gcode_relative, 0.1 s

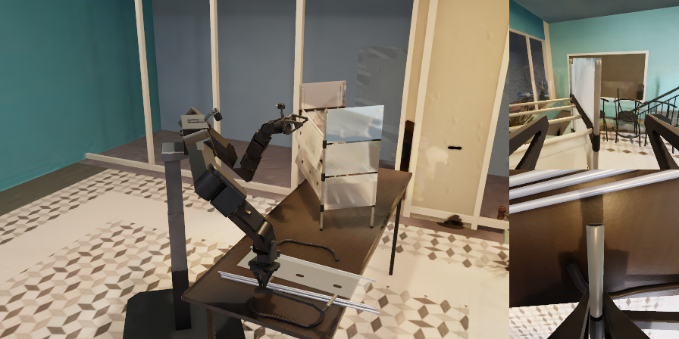R 303 -611 80, -4 -4 -100, 74 -67 -1, 12. L 601 -56 546, 85 -48 24, -49 -87 1, 99. Base. Camera 14 -1987 1046, 17 92 -34, 98 -18 0

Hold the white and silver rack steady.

T1 G91 G1 X0.3 Y0.9 Z-0.3 A0.1 B-0.1 C0.0 S0.0
